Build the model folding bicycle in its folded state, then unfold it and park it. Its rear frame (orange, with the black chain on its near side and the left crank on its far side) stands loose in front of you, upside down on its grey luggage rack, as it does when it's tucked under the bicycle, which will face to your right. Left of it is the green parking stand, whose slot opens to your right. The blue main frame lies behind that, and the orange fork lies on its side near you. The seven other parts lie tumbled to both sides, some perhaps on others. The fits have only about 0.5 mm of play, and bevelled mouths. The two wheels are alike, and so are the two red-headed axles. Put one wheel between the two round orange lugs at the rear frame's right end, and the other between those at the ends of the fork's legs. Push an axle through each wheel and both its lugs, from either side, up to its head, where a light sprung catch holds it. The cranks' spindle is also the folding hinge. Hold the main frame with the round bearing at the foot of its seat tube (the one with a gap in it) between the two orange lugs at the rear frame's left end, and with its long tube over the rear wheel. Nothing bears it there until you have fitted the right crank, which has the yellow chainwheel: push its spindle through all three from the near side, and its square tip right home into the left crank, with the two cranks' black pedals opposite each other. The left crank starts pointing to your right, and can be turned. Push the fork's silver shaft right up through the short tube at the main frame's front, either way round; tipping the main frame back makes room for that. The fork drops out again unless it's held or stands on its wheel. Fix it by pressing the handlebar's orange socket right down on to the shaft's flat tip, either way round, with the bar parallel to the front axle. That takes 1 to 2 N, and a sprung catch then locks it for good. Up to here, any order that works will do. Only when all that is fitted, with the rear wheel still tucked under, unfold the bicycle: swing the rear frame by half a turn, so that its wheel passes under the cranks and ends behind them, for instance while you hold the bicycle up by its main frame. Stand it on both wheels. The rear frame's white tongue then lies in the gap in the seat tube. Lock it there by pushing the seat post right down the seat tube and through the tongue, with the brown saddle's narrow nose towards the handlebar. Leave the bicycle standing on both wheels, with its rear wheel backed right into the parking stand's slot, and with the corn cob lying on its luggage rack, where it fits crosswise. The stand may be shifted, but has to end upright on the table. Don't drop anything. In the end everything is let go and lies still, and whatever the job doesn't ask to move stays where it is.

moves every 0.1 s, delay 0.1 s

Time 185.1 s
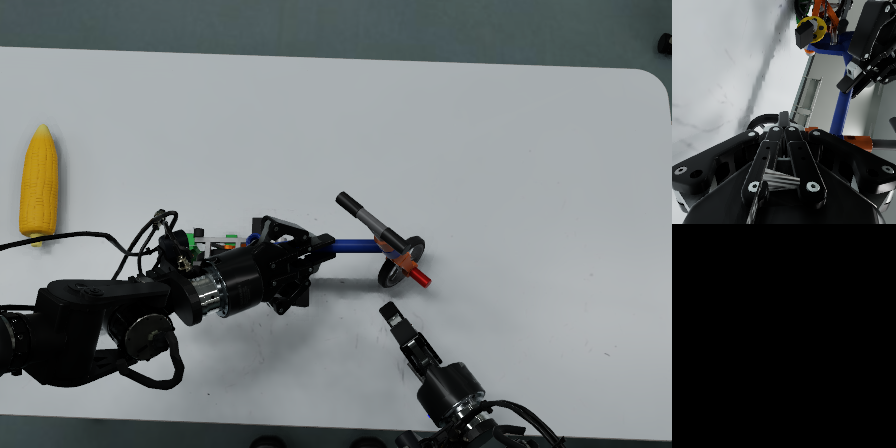C573 R517748294449529581532594487000e588699202 L497732310579543543498430572018e412655266

L489501501e490501495
L490500501
L492500501
L493500501
L493500501
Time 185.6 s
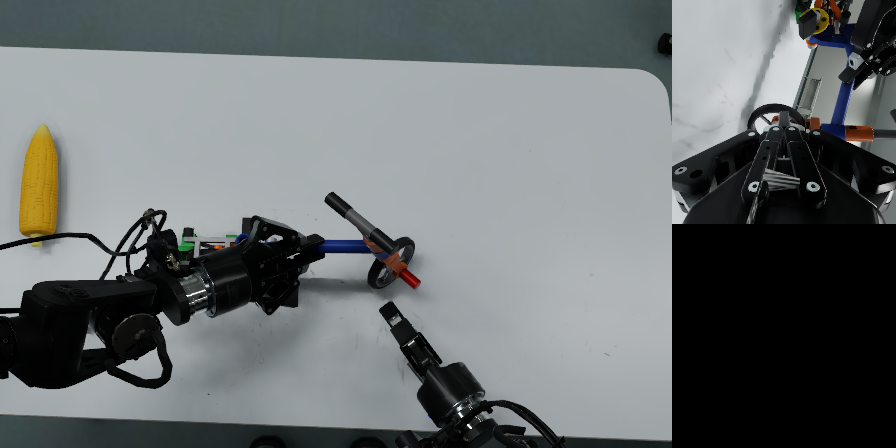C573 R517748294449529581532594487000e588699202 L494732310579544543499430572018e409655265

L493500501
L495500501
L497500501
L498499501
L498499501
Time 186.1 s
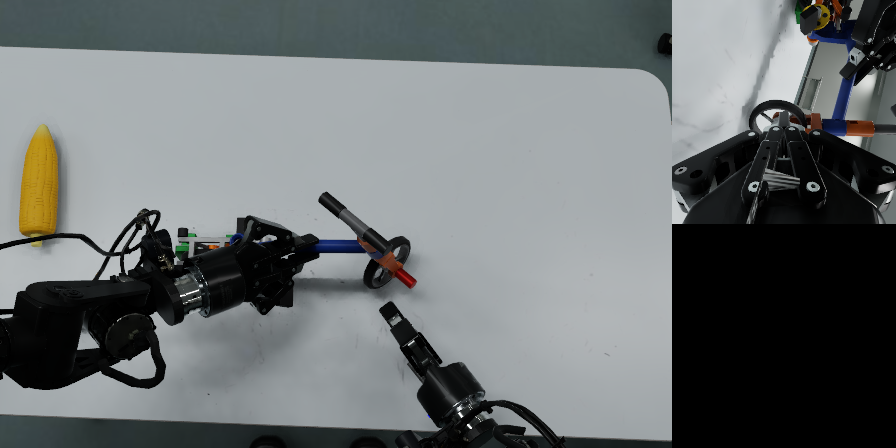C573 R517748294449529581532594487000e588699202 L492732310579543543499430572018e408655264

hold
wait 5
L500501500
L501503499
L501502499
L501502499
